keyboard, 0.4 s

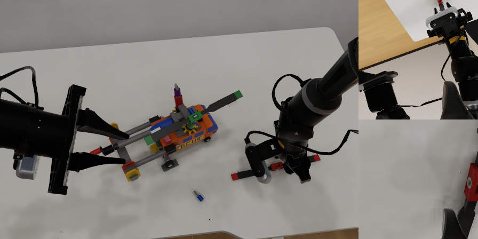R 256 689 299, 25 97 6, -25 0 97, 36. L -92 419 203, 81 58 8, 10 -28 95, 29. Camera 718, 0 86 51, 100 0 0

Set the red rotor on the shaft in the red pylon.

R> d1 f9
